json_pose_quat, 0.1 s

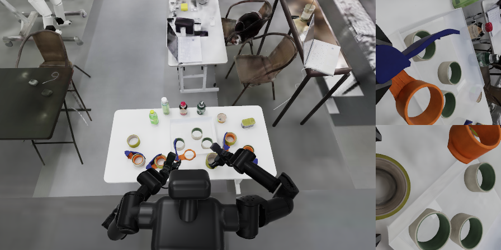R 420 -146 98, 33 47 -82, 82 -57 0, 106. L 389 101 137, 73 -27 -62, -39 -92 -6, 43. Camera -100 -17 1474, 49 3 -87, 3 -100 -2
{"right": {"position": [0.420, -0.146, 0.098], "rotation": [0.138, -0.844, -0.445, -0.268], "gripper": 0.106}, "left": {"position": [0.389, 0.101, 0.137], "rotation": [0.060, 0.881, -0.191, 0.429], "gripper": 0.043}}

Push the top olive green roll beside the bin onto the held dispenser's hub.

{"right": {"position": [0.423, -0.141, 0.072], "rotation": [0.139, -0.844, -0.444, -0.266], "gripper": 0.107}, "left": {"rotation": [0.061, 0.881, -0.192, 0.429], "gripper": 0.000}}
